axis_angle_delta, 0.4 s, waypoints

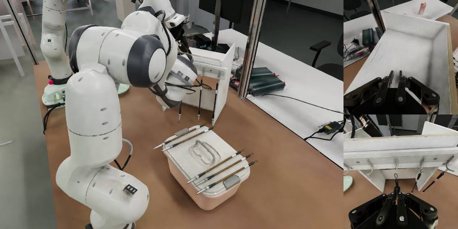R 501 -64 273, 58 44 -69, 60 -80 -1, 6. L 627 93 333, 41 -29 -86, -56 -83 1, 23. Camera -12 -938 878, 36 70 -62, 89 -46 -1

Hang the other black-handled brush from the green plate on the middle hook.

right position: 1.5 1.2 -1.1; rotation: -0.03 -0.43 0.90 0.2; gripper: 0.0
left position: 0.6 0.2 -2.7; rotation: 0.85 0.03 -0.52 1.0; gripper: 2.3
